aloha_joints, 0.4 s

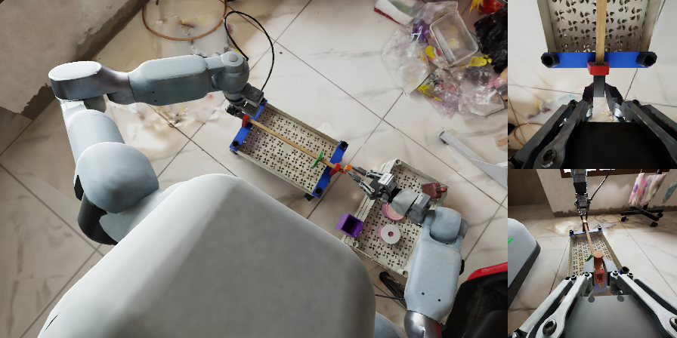R joints -64 45 18 85 20 8 -73, 377 -164 270, 14 90 -42, 99 -14 1, 17. L joints 29 -34 30 -101 19 41 72, 374 256 184, 0 -2 -100, -100 -3 0, 20. Camera 91 18 1181, 14 8 -99, 52 -85 0
[0.502, -0.598, 0.521, -1.759, 0.334, 0.722, 1.254, 0.20, -1.109, 0.788, 0.322, 1.483, 0.355, 0.141, -1.272, 0.16]

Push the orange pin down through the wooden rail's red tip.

[0.502, -0.598, 0.521, -1.759, 0.334, 0.722, 1.254, 0.00, -1.067, 0.788, 0.263, 1.416, 0.370, 0.180, -1.263, 0.00]
